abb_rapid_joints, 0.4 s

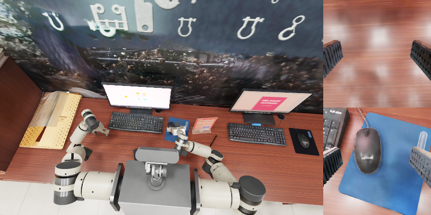R joints 159 -107 21 79 18 -97 -115, 473 -101 101, 56 10 -82, 17 -99 0, 76. L joints -133 -72 120 -118 -43 132 -47, 375 444 100, -2 -1 -100, -4 -100 1, 76. Camera -84 -19 1308, 52 2 -86, 7 -100 1
T_ROB_R: MoveAbsJ [158.7,-106.9,20.6,79.3,17.9,-97.0,-114.5], vmax, fine, tool0;
T_ROB_R: g_MoveTo 75.6;
T_ROB_L: MoveAbsJ [-133.2,-71.6,119.6,-117.7,-42.6,132.0,-47.4], vmax, fine, tool0;
T_ROB_L: g_MoveTo 75.6;

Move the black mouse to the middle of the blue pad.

T_ROB_R: MoveAbsJ [158.2,-106.8,19.2,77.1,17.4,-94.3,-114.8], vmax, fine, tool0;
